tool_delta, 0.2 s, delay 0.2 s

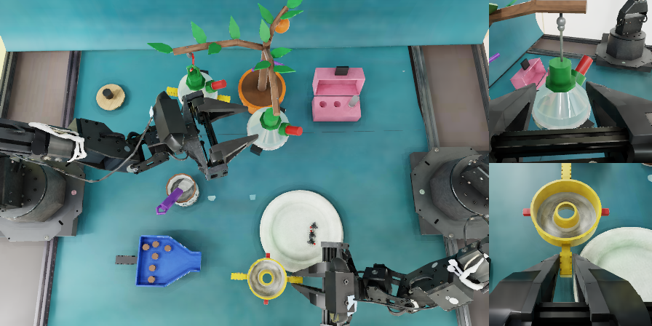R 104 717 -43, -79 61 6, 6 -3 100, 12. L 6 583 231, 95 7 32, 32 -1 -95, 50. Camera 796, 0 97 26, 100 0 0

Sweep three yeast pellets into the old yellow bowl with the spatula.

R532483579504498500488 L500500500500500500501
